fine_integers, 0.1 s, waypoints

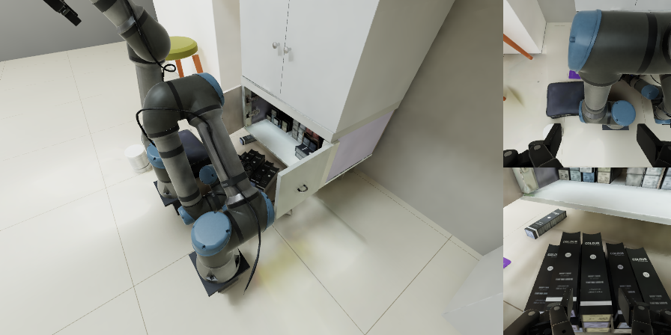R 333 143 136, 75 33 -58, 40 -92 -1, 57. L -70 357 790, 50 0 -87, 0 -100 0, 87. Camera -76 -530 938, 39 58 -71, 83 -56 0
33280,14250,13589,-25757,-5306,-13323,5735,-7037,35704,79049,-30353,-5,-8061,8709

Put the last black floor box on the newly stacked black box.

31881,13268,12789,-25644,-5577,-13400,5680,-7087,35704,79061,-30348,-8,-8052,8711
